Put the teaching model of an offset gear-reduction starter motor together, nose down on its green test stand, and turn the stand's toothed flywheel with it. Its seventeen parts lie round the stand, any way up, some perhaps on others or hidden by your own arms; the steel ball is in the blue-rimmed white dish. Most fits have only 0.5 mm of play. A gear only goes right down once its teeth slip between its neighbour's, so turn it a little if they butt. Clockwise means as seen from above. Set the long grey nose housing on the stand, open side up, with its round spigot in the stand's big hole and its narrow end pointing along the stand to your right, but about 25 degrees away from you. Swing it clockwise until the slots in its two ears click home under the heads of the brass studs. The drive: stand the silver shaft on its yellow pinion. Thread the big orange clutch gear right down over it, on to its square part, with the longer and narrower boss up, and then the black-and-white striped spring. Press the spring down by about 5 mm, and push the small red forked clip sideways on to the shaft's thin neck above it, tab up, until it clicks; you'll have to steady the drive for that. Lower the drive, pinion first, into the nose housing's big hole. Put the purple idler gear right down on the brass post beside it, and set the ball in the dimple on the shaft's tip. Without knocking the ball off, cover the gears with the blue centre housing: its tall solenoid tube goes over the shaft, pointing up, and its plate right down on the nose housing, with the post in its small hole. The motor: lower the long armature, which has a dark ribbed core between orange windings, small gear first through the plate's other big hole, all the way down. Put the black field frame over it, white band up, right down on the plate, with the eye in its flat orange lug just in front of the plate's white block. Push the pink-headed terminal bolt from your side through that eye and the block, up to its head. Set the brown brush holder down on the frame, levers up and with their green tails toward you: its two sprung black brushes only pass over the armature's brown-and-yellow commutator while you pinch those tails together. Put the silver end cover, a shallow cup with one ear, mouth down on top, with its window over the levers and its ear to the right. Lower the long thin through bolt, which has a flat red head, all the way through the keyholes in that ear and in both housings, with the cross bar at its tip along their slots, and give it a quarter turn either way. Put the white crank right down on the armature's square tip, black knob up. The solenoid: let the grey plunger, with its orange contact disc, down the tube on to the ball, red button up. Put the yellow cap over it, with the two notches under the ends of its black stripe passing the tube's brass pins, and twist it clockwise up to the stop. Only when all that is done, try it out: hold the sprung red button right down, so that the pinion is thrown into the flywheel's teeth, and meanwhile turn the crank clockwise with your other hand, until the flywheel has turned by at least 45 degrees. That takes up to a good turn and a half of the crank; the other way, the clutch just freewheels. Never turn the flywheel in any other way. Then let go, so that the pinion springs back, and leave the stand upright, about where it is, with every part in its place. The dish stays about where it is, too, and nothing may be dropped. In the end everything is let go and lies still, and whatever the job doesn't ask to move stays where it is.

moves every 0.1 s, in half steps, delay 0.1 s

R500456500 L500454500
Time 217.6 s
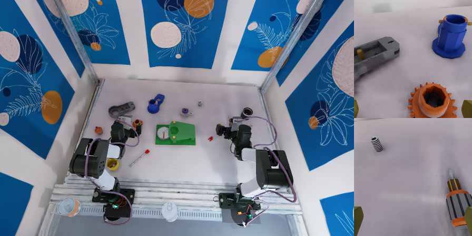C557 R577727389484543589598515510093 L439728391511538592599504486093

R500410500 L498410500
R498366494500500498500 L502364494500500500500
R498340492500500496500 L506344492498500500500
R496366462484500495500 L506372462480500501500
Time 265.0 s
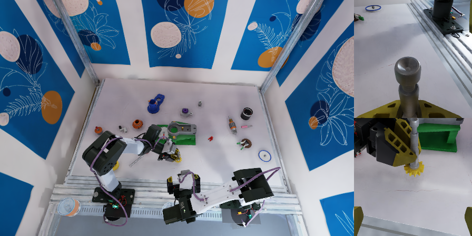C557 R511720311487548587599500514093 L510727338590535475473500404012

hold
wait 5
L498518502
L496530502
L496536504
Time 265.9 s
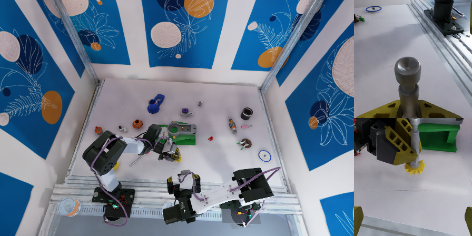C557 R511720311488548587599500514093 L510729338590535474473499404012

L496526504
L496520502
L494520500506500498490
L494524500
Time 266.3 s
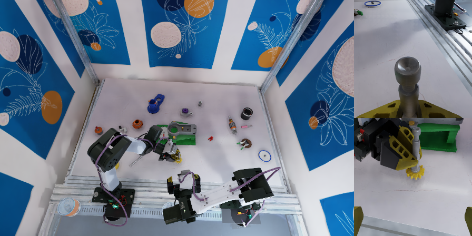C557 R511720311488548587599500514093 L511732338590535474473499404012

L492520498
L490520496
L490522494
L490524494
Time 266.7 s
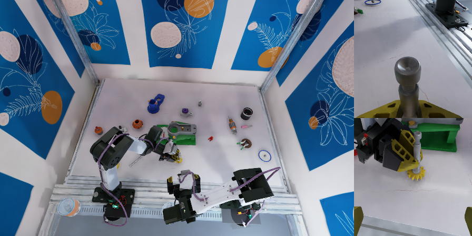C557 R511721311487549587599500514093 L511734339590535475473499404012

L490522492
L490514494
L490510494
L490512494
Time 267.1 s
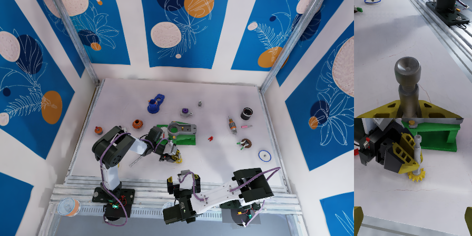C557 R511721311487549586599500514093 L511735339590535475473499404012

L490512492
L490510494
L494506498
L496504500
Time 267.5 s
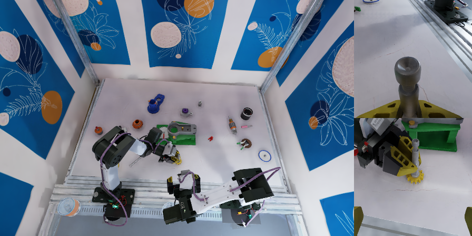C557 R511721311487549586599500514093 L510736338590535475473501404012

L498504498
L498504498
L498504498
hold
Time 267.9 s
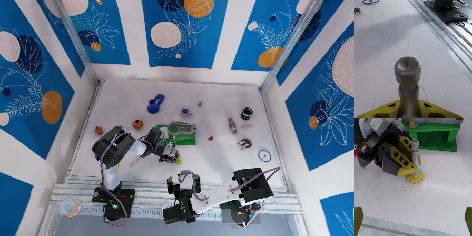C557 R511721311487549586599500514093 L510736338590535475472501404012

L498504500
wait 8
L500502500
L500500502500500500490
L500500502500500500538
L500500502500500500538
L502498502502500500528
L502492504
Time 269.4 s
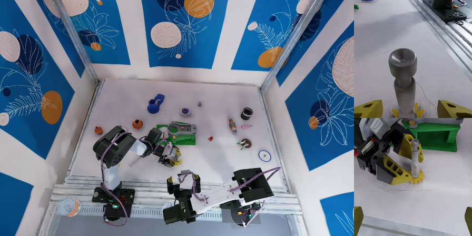C557 R511721311487549586599500514093 L510737337590535474472499404049

L504490506506500498500
L504490506
L504490506
L504490506
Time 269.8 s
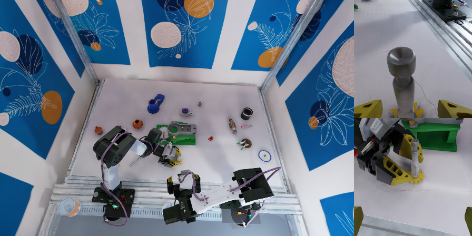C557 R511721311487549586599500514093 L510738337590536474472500404049

L504490504
L504490506
L504490504
L502492504
L502492504
L502496502
L502496502
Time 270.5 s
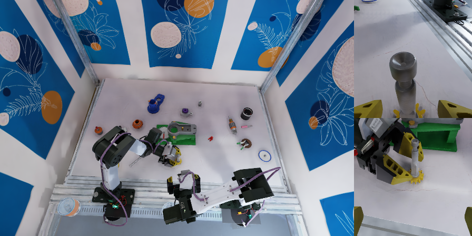C557 R511721311487549586599500514093 L510737337590535474472501404049

hold
hold
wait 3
L482500495496502500500
L461498490494506502500
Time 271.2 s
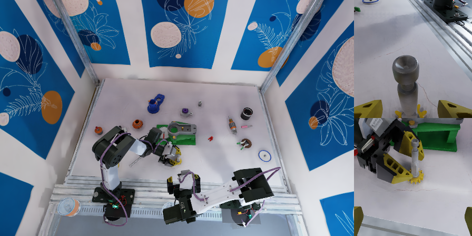C557 R511721311487549586599500514093 L510736338590536474472501404049

L438490499492502504500
L424480503488498505500
L423476516486486511500
L425478519483476515500
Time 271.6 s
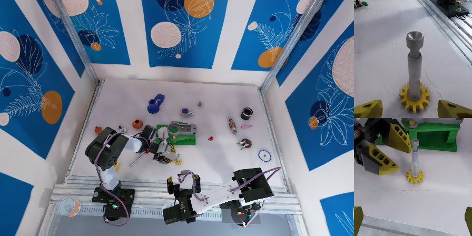C557 R511721311487549586599500514093 L501734342590539479477501403049

L425484519479468519505
L425492519479464523505
L423498518477460525500
L421502516473458527500
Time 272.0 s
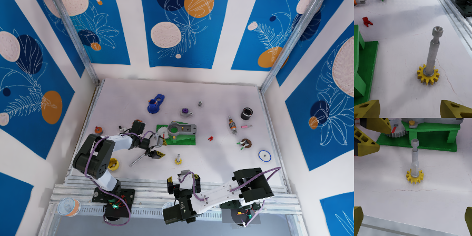C557 R511721311487549586599500514093 L490728349589544494493499400053

L421506514471456527500
L421508514469454527500
L421506518469454525506
L421500522471452525505
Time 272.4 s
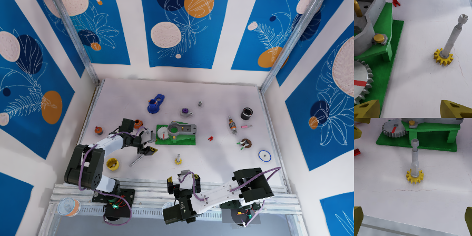C557 R511721311487549586599500514093 L478726354583555510516494401055

L421496528473452523506
L423494528475452523500
L423496532477452523500
L424498536477450523500
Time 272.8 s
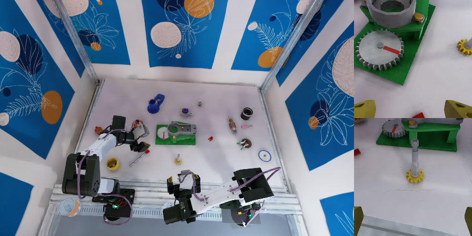C557 R511721311487549586599500514093 L466723360572565524539491408061

L426500543479450523500
L428502549481448523500
L435506557481446523505
L439512565481446523505
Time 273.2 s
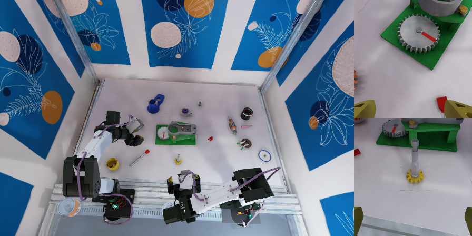C557 R511721311487549586599500514093 L456721368557574536559494420062

L447522570481448521510
L455530570481452519508
L463532562483458515500
L476524543488470511500
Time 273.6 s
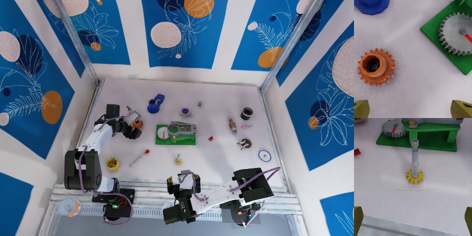C557 R511721311487549586599500514093 L448722379538582543578497437073

L484520539492476508500
L490520537494480508500
L490520541494480506500
L492520536494482506500
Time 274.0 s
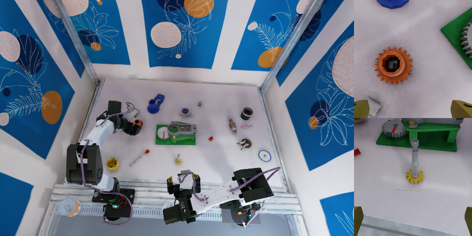C557 R511721311487549586599500514093 L446723383531584543582498443073

L492518534496484506500
L494516534496486504500
L495518532496486504500
L495518530496486504500
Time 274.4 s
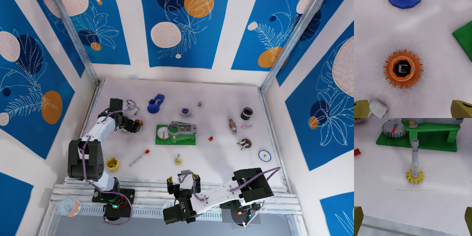C557 R511721311487549586599500514093 L444723386527586544585500448073

L497520526496488504500
L499518520496490502500
L499518516498492502500
L501516514498494500500
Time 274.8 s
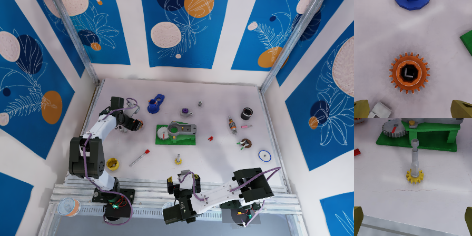C557 R511721311487549586599500514093 L443723388523587544587501451073

L503516512498494500500
L503516512
L503516512
L503514512
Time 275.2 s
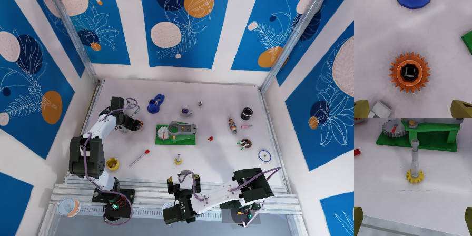C557 R511721311487549586599500514093 L444724388523587544588501452073

L501506512
L500500510
L500498506
hold
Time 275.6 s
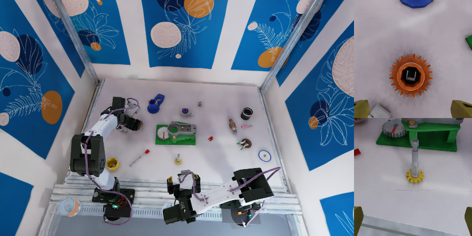C557 R511721311487549586599500514093 L444726390522587544589501454073

hold
hold
hold
L504520508
L509534516
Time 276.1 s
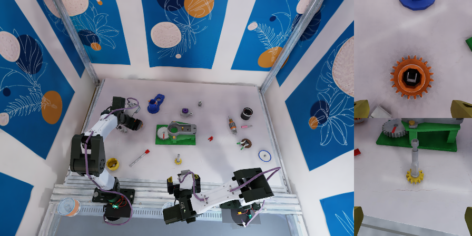C557 R511721311487549586599500514093 L444726390522587544589501454073

L511542518
L509540518
L507532514
L504530510
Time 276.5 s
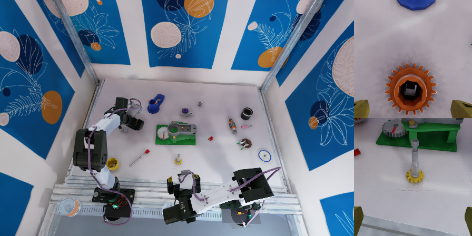C557 R511721311487549586599500514093 L446731393522587544588501453073

L504526506
L502526502
L502526500
L502526498
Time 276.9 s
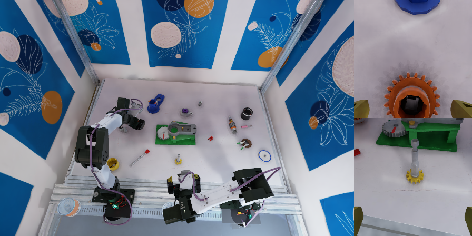C557 R511721311487549586599500514093 L446734396522586545588501453073

L502528498
L502526496
L500520494
L500516492
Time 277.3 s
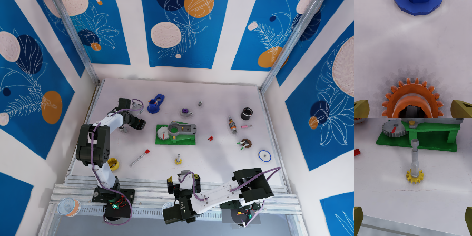C557 R511721311487549586599500514093 L447736397522586545588502453073

L498514490
L498514490
L497514488
L497514488
L497514488
L497514488
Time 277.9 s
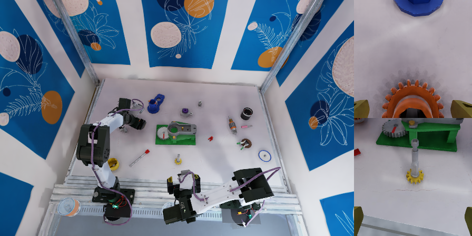C557 R511721311487549586599500514093 L447736397522586546588502453073

L498512490
L500508494
L500502498
hold
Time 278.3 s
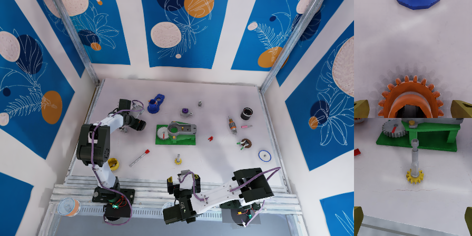C557 R511721311487549586599500514093 L447737396522587544589501454073

hold
L500500498502500500460
L500500498502500500460
L500500500502500500467
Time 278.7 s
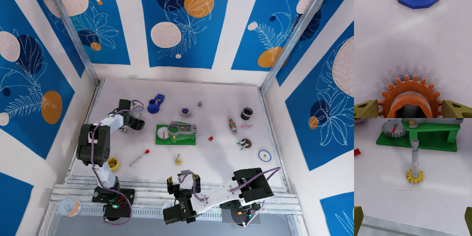C557 R511721311487549586599500514093 L447738396522587544589501454046

L500496502502500500486
L500496502502500500487
L500496502502500500487
L500496502
L500496502
hold
hold
L500496500
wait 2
